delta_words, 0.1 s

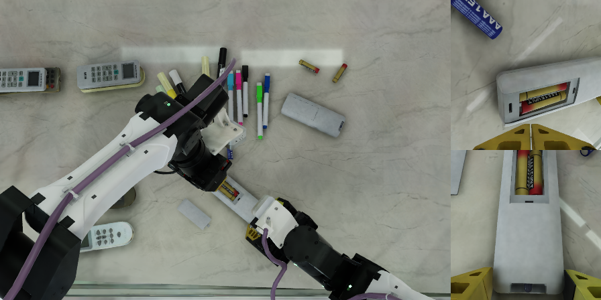R 57 833 35, -57 67 48, 64 -1 77, 44. L -33 799 103, 31 91 -27, 73 -41 -55, 0. Camera 847, -1 98 20, 100 1 0

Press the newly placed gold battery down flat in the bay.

R right 0 tipaway 0 close 10 L right 4 up 12 tipaway 1 cw 1 tipright 1
